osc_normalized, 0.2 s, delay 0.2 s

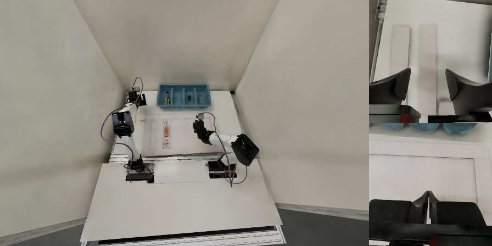R 310 -134 99, 87 4 -48, 5 -100 1, 3. L 570 373 101, 80 10 -59, 12 -99 -1, 76. Camera -181 -1 968, 51 -3 -86, -3 -100 1

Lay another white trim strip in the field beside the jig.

[0.000, 0.000, 0.000, 0.000, 0.000, 0.000, 0.95, -0.004, 0.001, -0.004, 0.000, 0.000, 0.000, -0.80]
